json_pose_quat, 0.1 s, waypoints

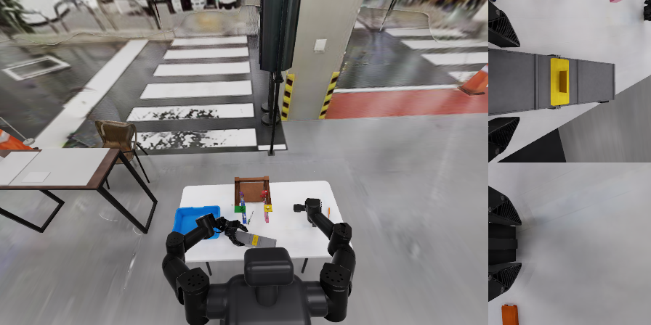R 496 -423 22, -7 -25 -97, 96 -27 0, 47. L 390 67 47, -19 -68 -71, -96 27 -1, 83. Camera -84 47 1376, 65 1 -76, -2 -100 -3
{"right": {"position": [0.496, -0.423, 0.022], "rotation": [0.080, 0.789, 0.600, -0.103], "gripper": 0.047}, "left": {"position": [0.390, 0.067, 0.047], "rotation": [0.304, 0.558, -0.736, 0.234], "gripper": 0.083}}

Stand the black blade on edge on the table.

{"right": {"position": [0.496, -0.423, 0.026], "rotation": [0.078, 0.789, 0.601, -0.099], "gripper": 0.004}, "left": {"position": [0.391, 0.067, 0.047], "rotation": [0.302, 0.558, -0.736, 0.237], "gripper": 0.084}}
